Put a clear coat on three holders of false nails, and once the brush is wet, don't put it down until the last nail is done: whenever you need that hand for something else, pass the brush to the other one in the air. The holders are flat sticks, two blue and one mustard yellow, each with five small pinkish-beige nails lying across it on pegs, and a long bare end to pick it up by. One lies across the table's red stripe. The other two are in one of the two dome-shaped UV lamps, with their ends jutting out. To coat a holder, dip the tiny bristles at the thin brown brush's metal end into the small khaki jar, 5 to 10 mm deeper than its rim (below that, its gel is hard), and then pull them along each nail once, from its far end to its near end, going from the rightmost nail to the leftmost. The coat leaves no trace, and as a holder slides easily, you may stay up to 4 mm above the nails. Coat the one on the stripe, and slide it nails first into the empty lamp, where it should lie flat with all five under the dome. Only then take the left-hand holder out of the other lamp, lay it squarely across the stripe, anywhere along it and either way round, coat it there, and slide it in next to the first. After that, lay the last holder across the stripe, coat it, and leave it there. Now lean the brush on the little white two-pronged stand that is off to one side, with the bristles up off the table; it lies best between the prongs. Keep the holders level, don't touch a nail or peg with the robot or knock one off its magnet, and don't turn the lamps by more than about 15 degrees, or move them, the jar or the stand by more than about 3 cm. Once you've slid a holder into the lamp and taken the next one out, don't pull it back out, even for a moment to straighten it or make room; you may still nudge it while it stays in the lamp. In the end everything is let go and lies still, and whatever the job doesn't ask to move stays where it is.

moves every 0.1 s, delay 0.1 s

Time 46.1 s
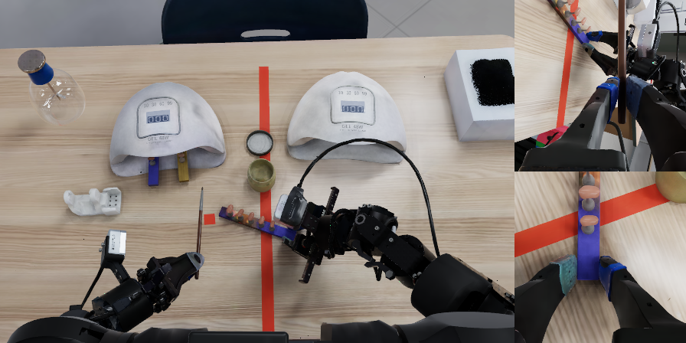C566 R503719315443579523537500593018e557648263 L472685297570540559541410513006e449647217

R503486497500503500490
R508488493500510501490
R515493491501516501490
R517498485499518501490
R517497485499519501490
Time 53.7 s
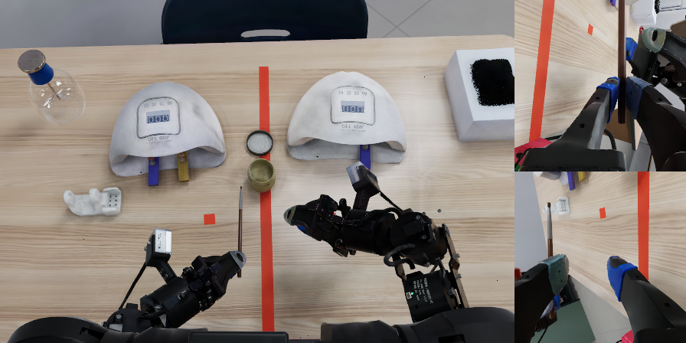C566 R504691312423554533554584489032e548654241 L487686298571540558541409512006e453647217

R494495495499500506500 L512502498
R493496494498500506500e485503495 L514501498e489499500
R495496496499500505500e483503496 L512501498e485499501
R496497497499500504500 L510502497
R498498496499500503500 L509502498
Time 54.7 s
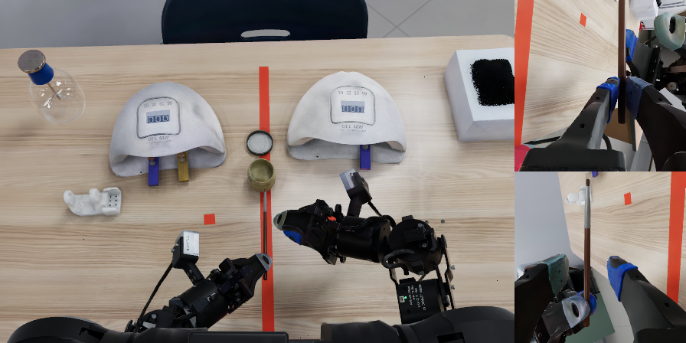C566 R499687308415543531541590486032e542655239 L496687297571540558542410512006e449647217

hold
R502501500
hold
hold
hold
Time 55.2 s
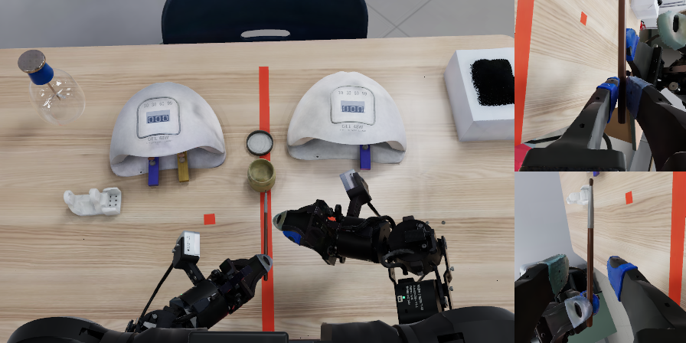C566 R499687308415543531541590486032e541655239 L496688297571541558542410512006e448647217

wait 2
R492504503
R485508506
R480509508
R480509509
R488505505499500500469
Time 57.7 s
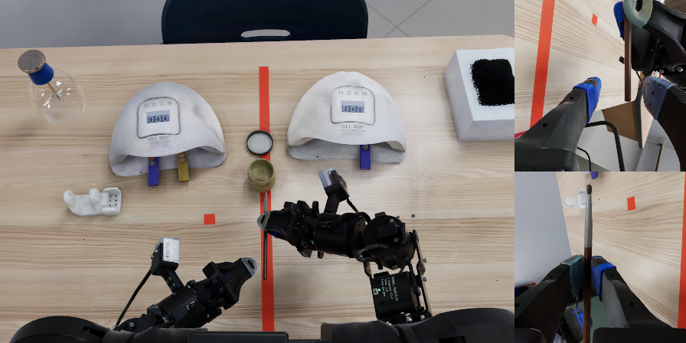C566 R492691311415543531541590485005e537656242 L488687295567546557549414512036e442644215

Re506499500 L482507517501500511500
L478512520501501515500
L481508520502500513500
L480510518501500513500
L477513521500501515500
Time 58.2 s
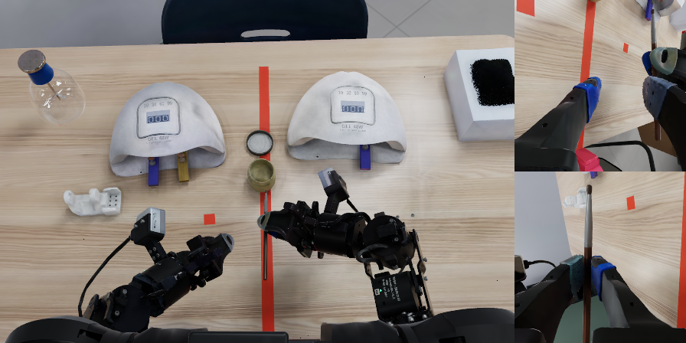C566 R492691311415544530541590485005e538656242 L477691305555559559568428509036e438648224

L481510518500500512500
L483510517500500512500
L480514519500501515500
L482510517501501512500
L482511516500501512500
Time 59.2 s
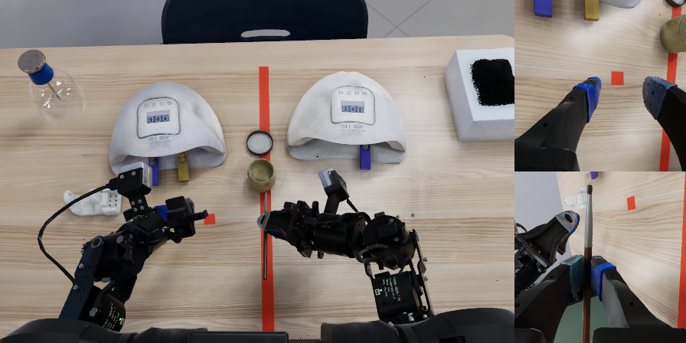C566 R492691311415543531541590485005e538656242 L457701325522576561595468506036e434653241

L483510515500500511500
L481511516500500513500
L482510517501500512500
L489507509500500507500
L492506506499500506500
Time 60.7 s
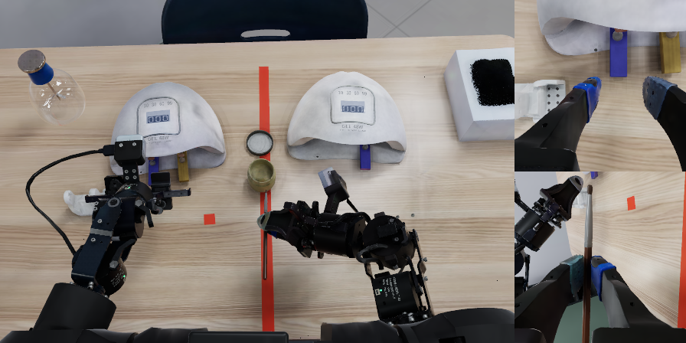C566 R492691311415543531541590485005e538656242 L443708339497579562600500504036e434653256

L501502499
L501502498
L501502498
L501501499
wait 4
L499508505
L499515511
L499517513
L499516512
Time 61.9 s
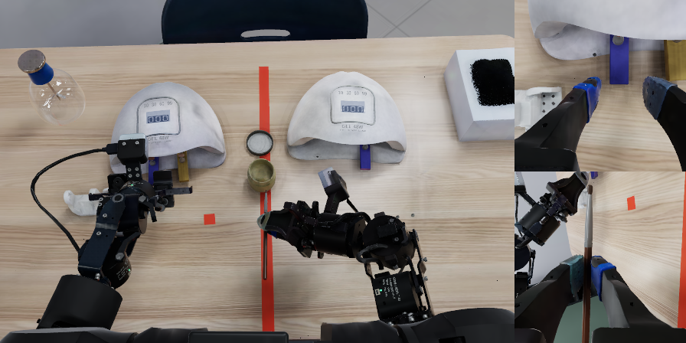C566 R492691311415543531541590485005e538656242 L443712341497579561600500505036e436653259

L499513508
L500509504
L500504502500500500464
L500501502501500500464
L500499502501500500479
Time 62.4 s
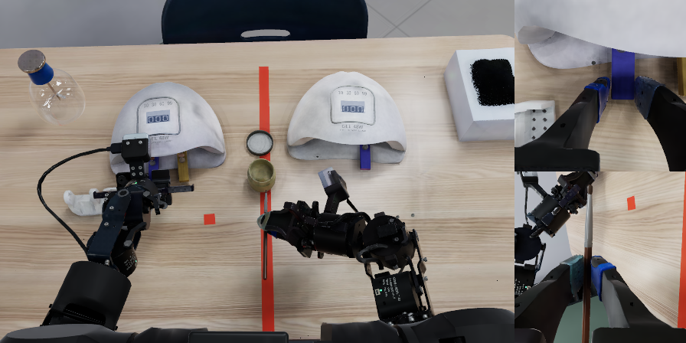C566 R492691311415543531541590485005e538656242 L443717343496579561600500505019e439653263

L501499502501500500483
L501499501501500500483
L501499501501501500483
R498504511493501497497 L500493496
R497507522486502495497 L500488491
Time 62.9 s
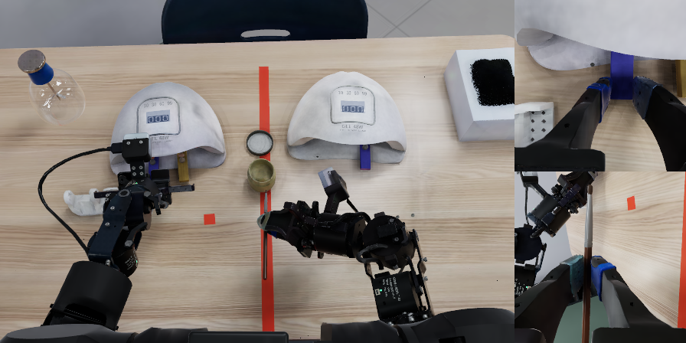C566 R492692312416545530542589483005e538656244 L443717344497579562600500505018e438653262

R495505526486502495497 L499490478
R494505521487501496497 L500495468
R494506517489500497497 L499498464
R495505517489501496497 L500497466
R495506517488501496497 L499496466
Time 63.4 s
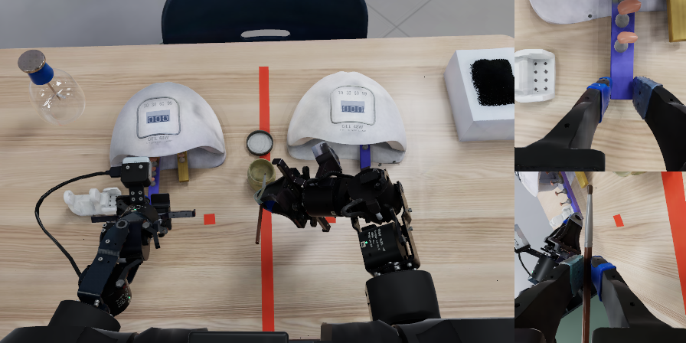C566 R491695323421558521548579461005e536655259 L444714330497579561600501504018e434653249

R494505517489501497497e500491531 L499497467
R496507514491501497497e500491527 L500495467500502500490
R499511510492500496497 L503493467501504500490
R499509505495500498497 L501494480501503500490
R497509501 L506492491501509500490
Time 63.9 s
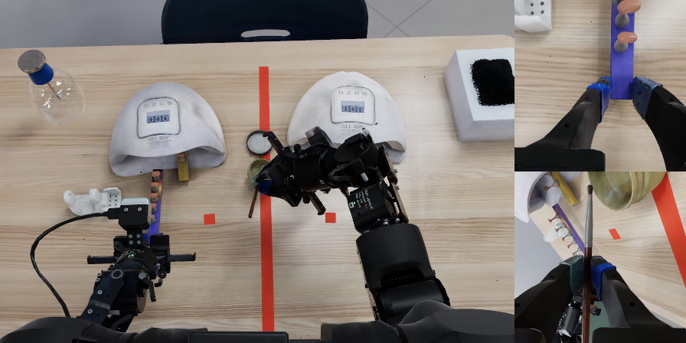C566 R489698330425565513551569448005e535652271 L446714313499579561600501500018e430650236

R497512499 L510486498501516500490
R498508499 L514489495500520500490
R498502499 L516494493500520500490
R498499500 L515499493500520500490
R498499500 L515501494501520500490
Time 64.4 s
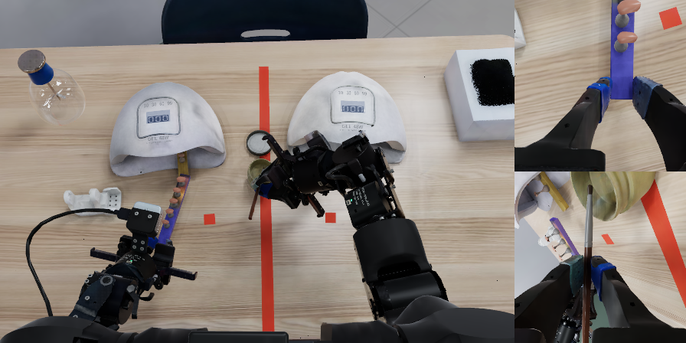C566 R489702330426566512552568447005e534651273 L452710310518579559596500471018e424646235

R498499500 L514503495501519501490
R497499500 L513504495500519501490
R498499500 L513504495500520500490
L512504495500519501490
L512504494500519501490
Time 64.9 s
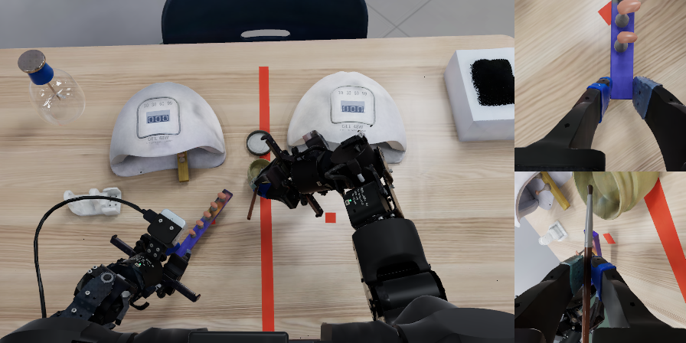C566 R489702330425565511551568448005e534651273 L461711307538579549579499439017e420644239

L513503495500520500490
L512504495500519501490
L512504495501519501490
L513504494500519500490
L513504495500519500490
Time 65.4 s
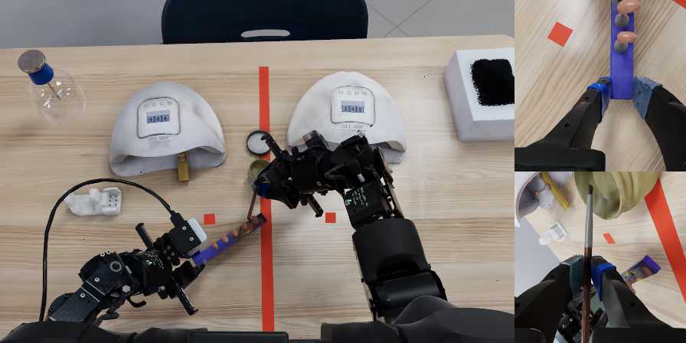C566 R489702330425565511551568448005e534651273 L469713303553579530550500413017e420644247

L514504496500519500490
L515503495500519500490
L513503495500517500490e499497523
L511503496500514499490e498495523
L507503496500512500490
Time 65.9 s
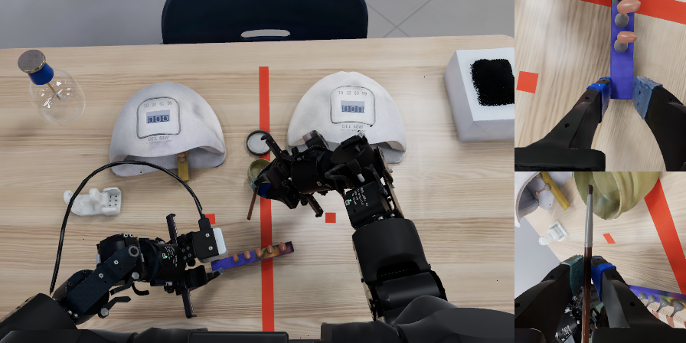C566 R489702330425565511551568448005e534651273 L476715301560578514522500402017e421645255

L502502498500507501490
L504501498500506500490
L507501498500508499490e499495516
L508501498500508499490e500494519
L506501498500508500490
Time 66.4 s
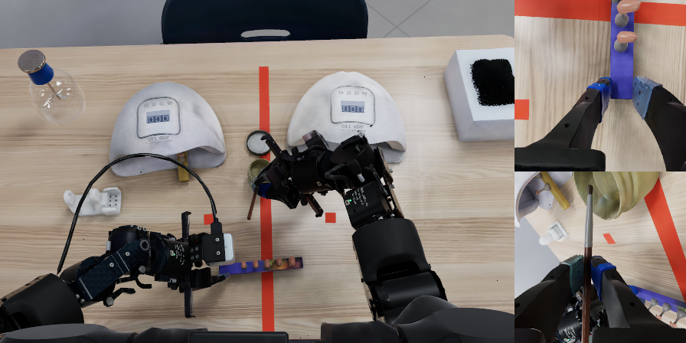C566 R489702330425565511551568448005e534651273 L479716299562579504506500400017e421644261

L503502499500506501490
L503500500500503500490
Le499497505
Le499497504
hold
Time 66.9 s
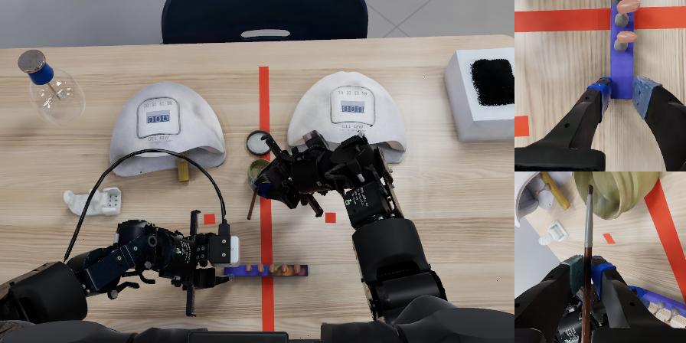C566 R489702330425565511551568448005e534651273 L481716299561579499499500400017e421643265

L498500501
hold
hold
hold
hold
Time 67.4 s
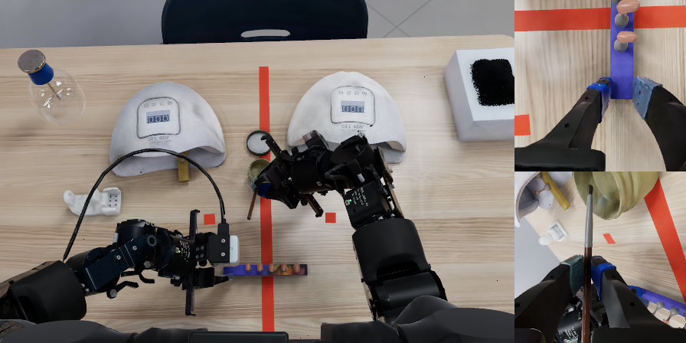C566 R489702330425565511551568448005e534651273 L480716299561579500499500400017e422643266

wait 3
L500503499
L500506500
L500508500499500501490
L502507500
L503503501500501500515
L502501500500501500515
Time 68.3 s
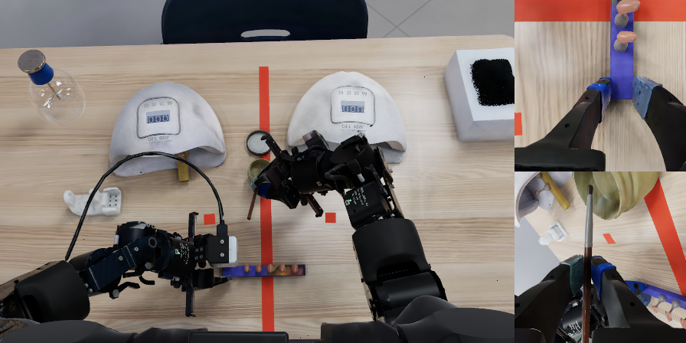C566 R489702330425565511551568448005e534651273 L480719299562579500501499400019e422643266

L502501500500501500512
hold
hold
hold
hold
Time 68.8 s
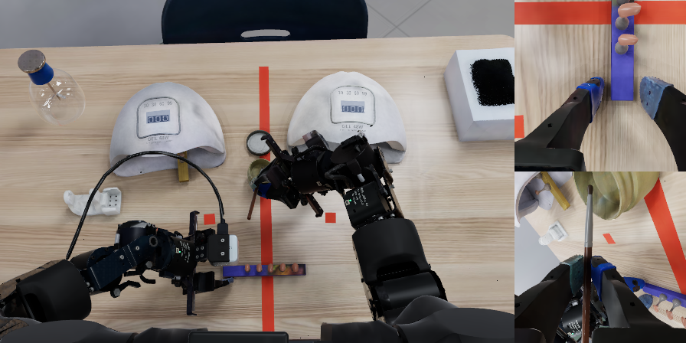C566 R489702330425565511551568448005e534651273 L480719299562578500501499400031e423644266

R500503500
R500506500
R499507499
R498507499
R498504499
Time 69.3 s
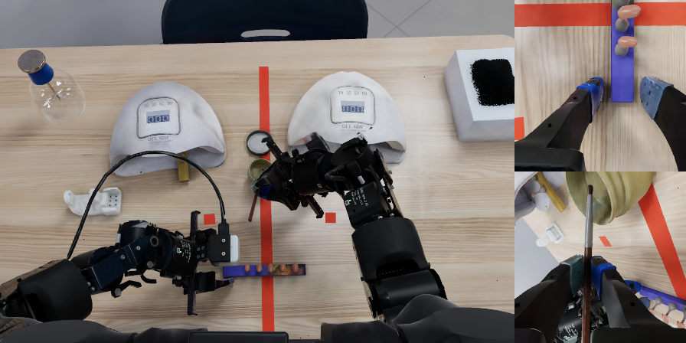C566 R489704330425566511552568448005e534651273 L481719299562578500500499400031e423644266

hold
hold
hold
R499487500
R499474499
R506481486501497501497
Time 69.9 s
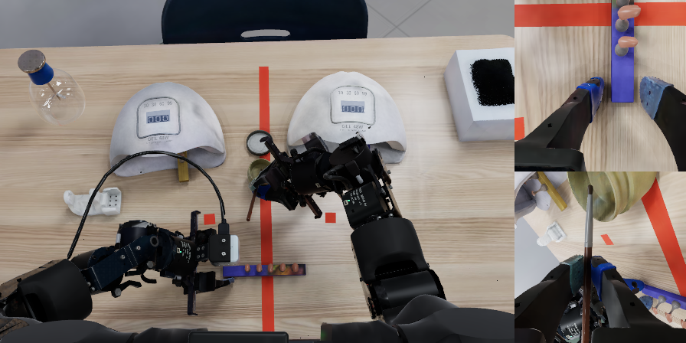C566 R488701330425565511551568447005e534651272 L481719299562578500500499400031e423644266

R516497472501495501497
R518507466499495500497
R515505467499494501497
R515502468500494502497
R517505466500494501497
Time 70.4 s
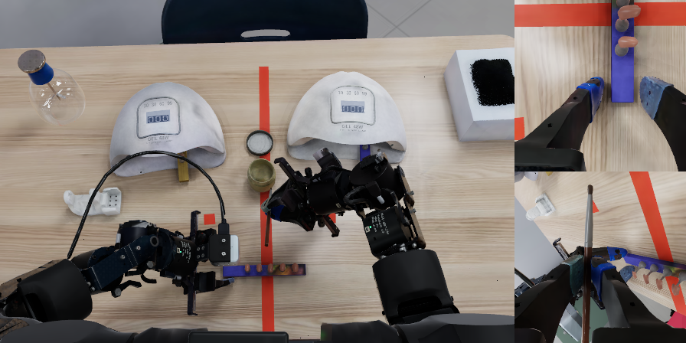C566 R495699315423563504555570453005e541654261 L481719299562578499500499400031e423644266

R511504479500497500497
R510502479500497501497
R513501473500495502497
R518506466499494501497
R512504478499496500497 Le498497504
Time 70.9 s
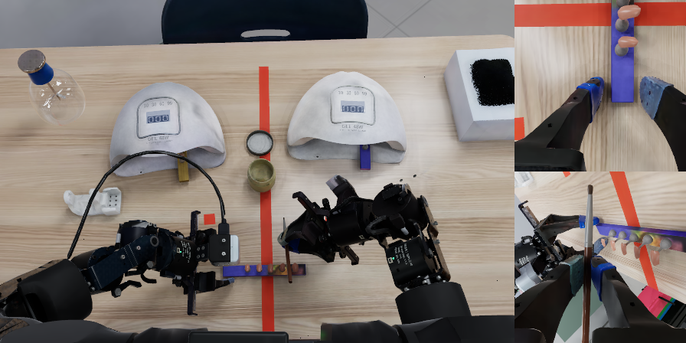C566 R501701302422562497557571458005e546655252 L481719299562578499500499400031e423644267

R508502483500498500497 Le498497504
R507501483500498501497
R508504481499497501497
R507503485
R506502489
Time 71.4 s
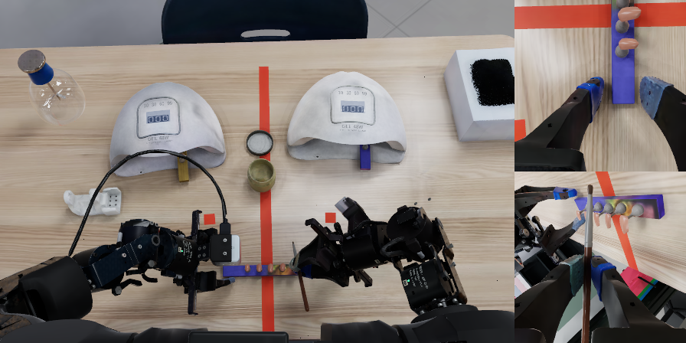C566 R505702294421561494558571461005e549654246 L481719299562579499499499400031e423643268

R505501491500499500497
R502501493
R500502493
R499503492
R498503492
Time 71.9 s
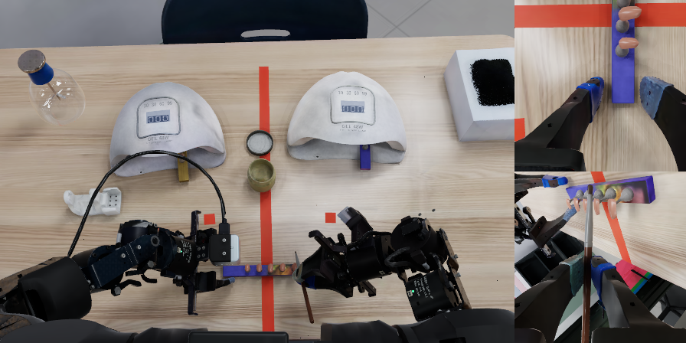C566 R505703291421561493558571461005e550653243 L481719299562578500500499400031e423643267

R499502494
R499501496
hold
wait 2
R500503499
R500506500
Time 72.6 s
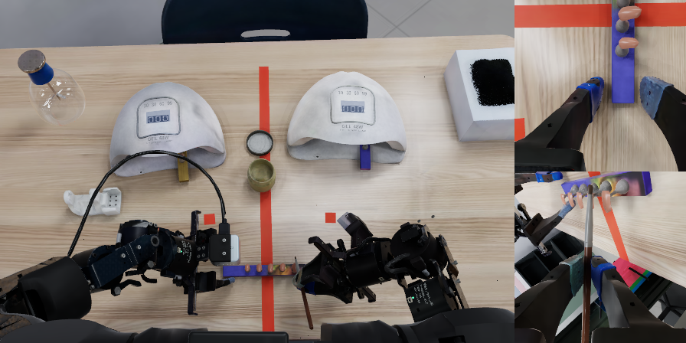C566 R505704289421561493558572462005e550653242 L481719299562578499500499400031e423643268

R500505497
R500502496
R500501493
R500500492
R500499492
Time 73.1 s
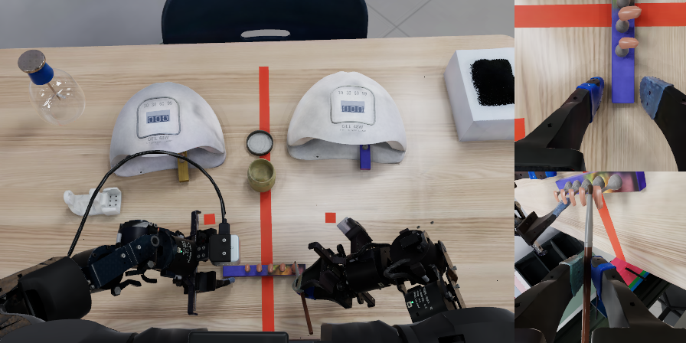C566 R505706287421561493558572461005e550653240 L481719299562578499500499400031e423643268

R501499492
R501500492
R502501492
R502500493
R503500493
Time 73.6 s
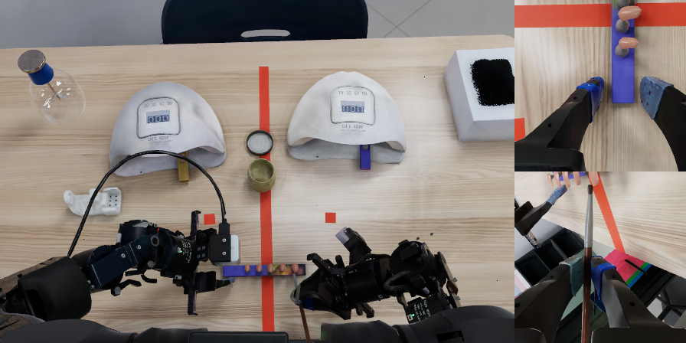C566 R504705283421560493558572461005e550652237 L481719299562578499500499400031e423643268

R499495499
R496490503
R490493513
R487499521
R489504519
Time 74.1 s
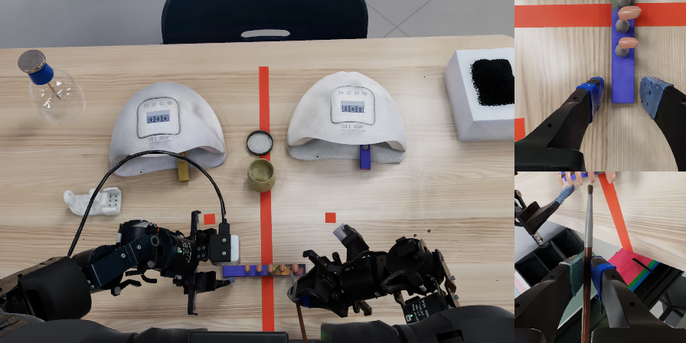C566 R501703287421561494558572462005e549653238 L481719299562578499500499400031e423643268

R495510512
R499509500
R500504494
R500501491
R501500491
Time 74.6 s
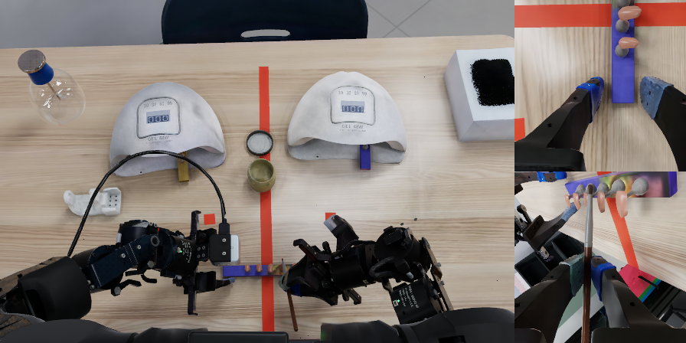C566 R499705288421560493558572461005e547654241 L481719299562578499500499400031e423643268

R501500492
R501500492
R502500492
R503501493
R503501493
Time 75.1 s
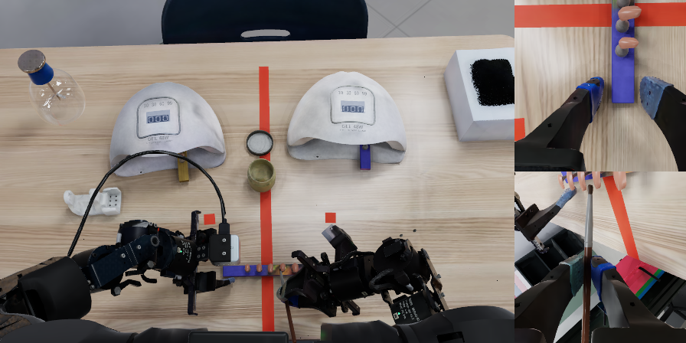C566 R499705284420560493558572461005e547653238 L481719299562578499500499400031e423643268

R503501493
R499495498
R495490503
R491493513
R489499520
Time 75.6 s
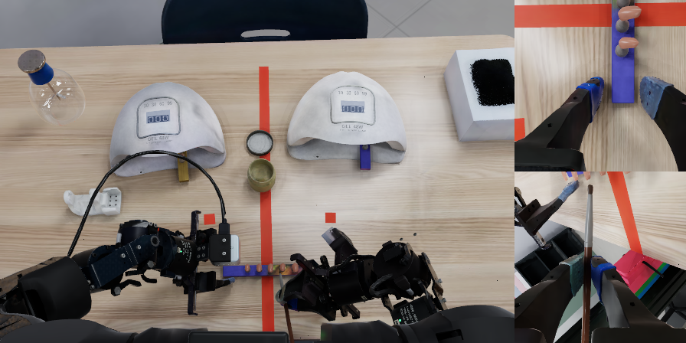C566 R498703285421561494558572461005e547653237 L481719299562578499500499400031e423643268

R490505518
R495510511
R499509500
R500504494
R500501491
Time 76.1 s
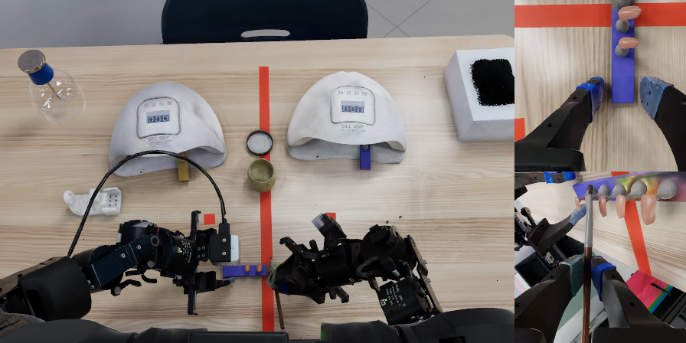C566 R495705289421561494558572461005e545655242 L481719299562578499500499400031e423643268

R500501490
R501500492
R501500492
R501500492
R502501492
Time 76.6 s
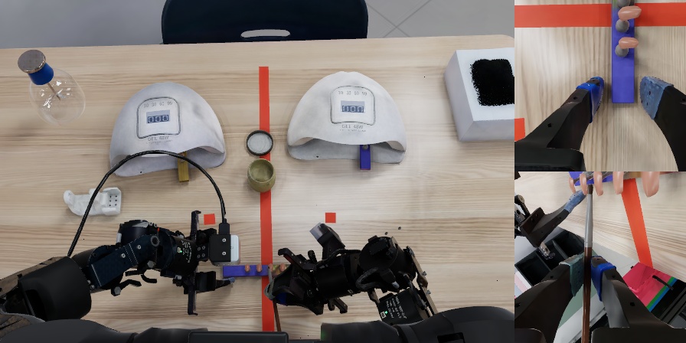C566 R494705285420560493557572461005e545654239 L481719299562578499500499400031e423643268

R503501492
R503502492
R499496497
R495491503
R491493513
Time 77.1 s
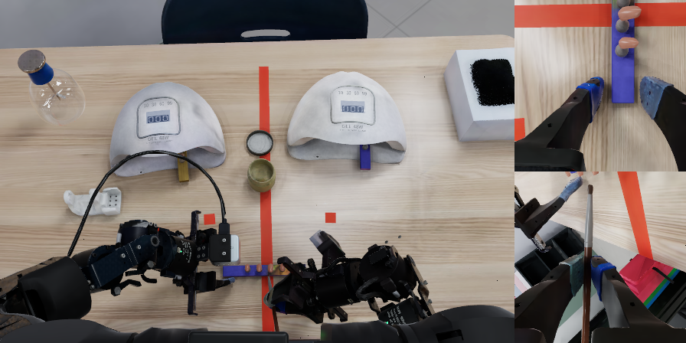C566 R494703283421561494558572461005e545654238 L481719299562578499500499400031e423643268

R488498520
R491505519
R495510511
R499509500
R500504494
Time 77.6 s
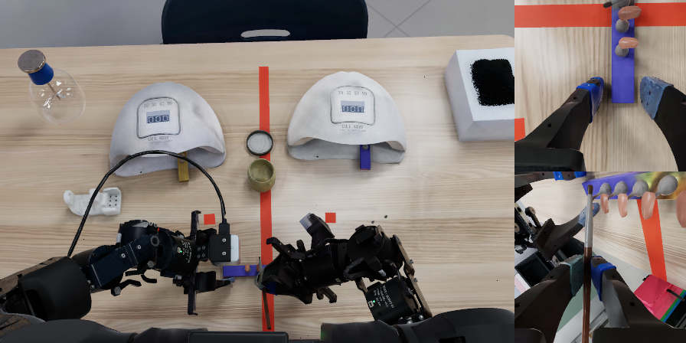C566 R490705290421561494558572461005e542655242 L481719299562578499500499400031e423643268

R500501492
R500501490
R501500492
R501500492
R502501492
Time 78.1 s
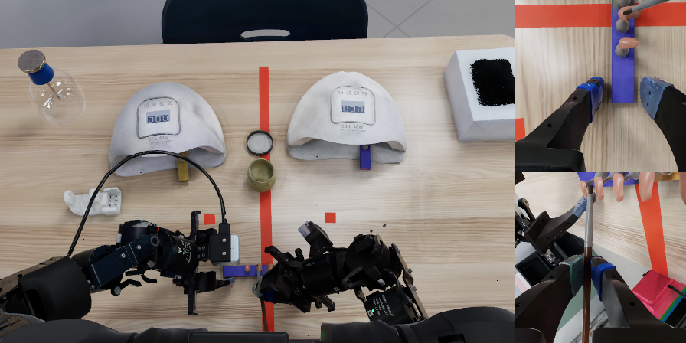C566 R489705286420560494557572461005e542655240 L481719299562578499500499400031e423643268

R502501491
R503502491
R502501492
R499496498
R495491503
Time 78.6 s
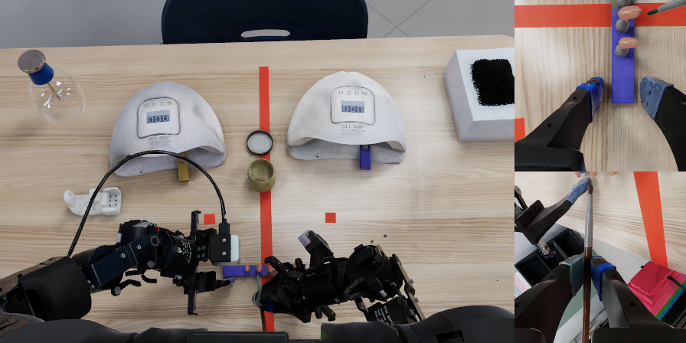C566 R489704283421560494558572461005e542654238 L481719299562578499500499400031e423643268

R491494513
R487498521
R491505519
R495510511
R499509500
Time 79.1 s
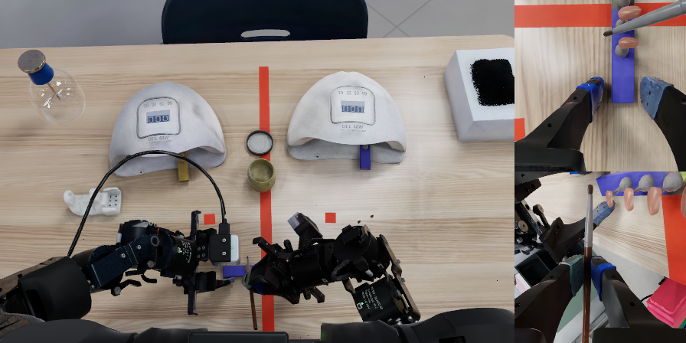C566 R485704290421561494558572461005e540655242 L481719299562578499500499400031e423643268

R499504493
R500501491e506499495
R501501490e507498495
R502500491
R501500491
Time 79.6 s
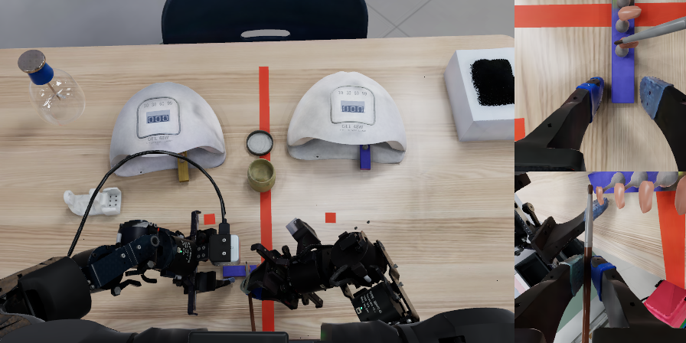C566 R485705287421561494558572462005e541655241 L481719299562578499500499400031e423643268

R501500491
R501501491
R501501491
R501501491
R502492492
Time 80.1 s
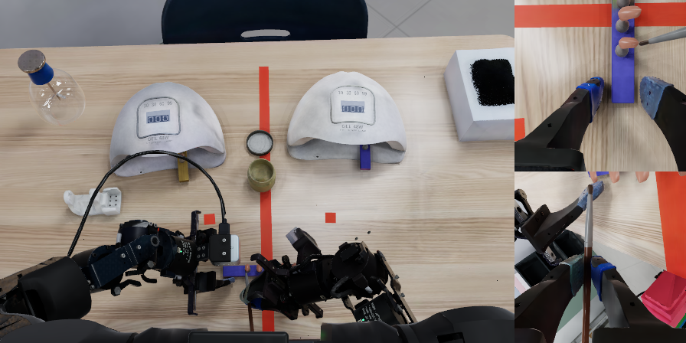C566 R485705283421560494558572461005e542655238 L481719299562578499500499400031e423643268

R502482493
R501486497
R501495499
R502501499
R502501498
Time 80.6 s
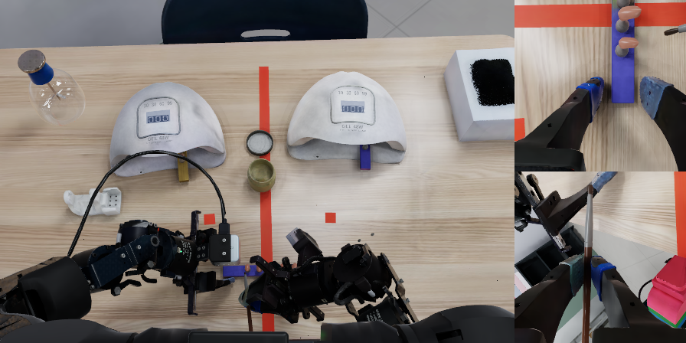C566 R484700282420560494558572462005e543654236 L481719299562578499500499400031e423643268

R502501498
R502501498
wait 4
R509489504501500500497 L500500500500500500469
R518478509503501501497 L499500500500500501469
R517479511504502501497 L500500499500500500483
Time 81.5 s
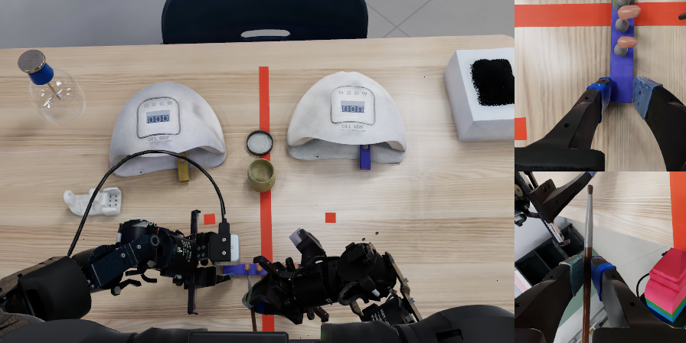C566 R487698282421561493558572462005e544653236 L481719300562579500500500400018e423643268

R519487516505503502497 L499500499500500500483
R523492522507504503497 L500500500500500500483
R529495527509504502497
R519496519506503502497
R519497519506503502497e499502505
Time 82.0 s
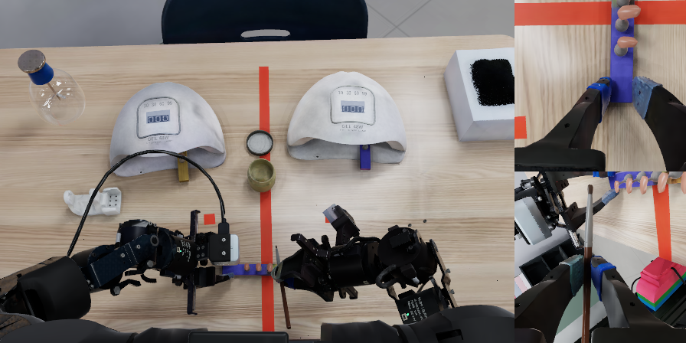C566 R498692291418558504553578467005e549652237 L480719300561579500500500400017e423643268

R522495523507503503497e498502507
R527494530509505503497
R518495520506504503497
R520496519505504502497
R523494523507503503497
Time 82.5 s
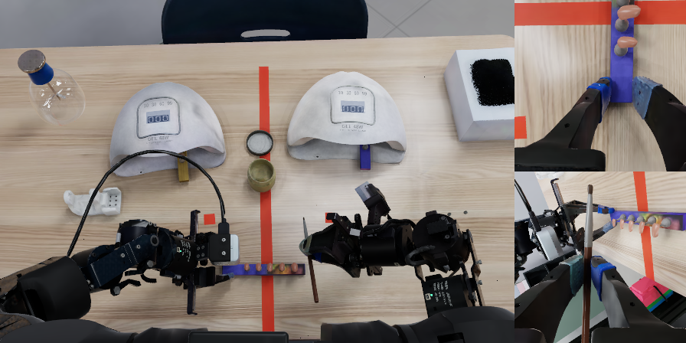C566 R508690301416553514548583473005e550653240 L480719300561579500500500400017e423643268

R529494529509505502497
R519496520506504502497e497503511
R519496519506503502497e496503513 L501497501500498500490
R522494524508504503497 L502494502500496500490
R527493528509505503497 L503492502500495500490
